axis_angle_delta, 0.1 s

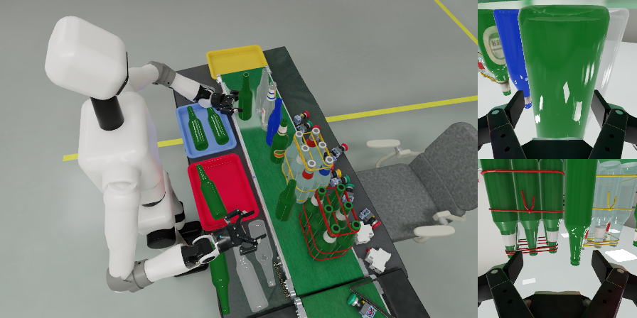R 387 -304 230, 98 20 0, -20 98 0, 88. L 485 302 154, 82 -54 17, 55 84 0, 80. Camera 227 -661 1215, 13 53 -84, 97 -23 0

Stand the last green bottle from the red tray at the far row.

right position: 0.0 0.0 0.0; rotation: -0.15 -0.07 0.99 0.1; gripper: 8.8
left position: 0.1 0.2 0.2; rotation: 0.19 -0.55 0.81 0.4; gripper: 8.0
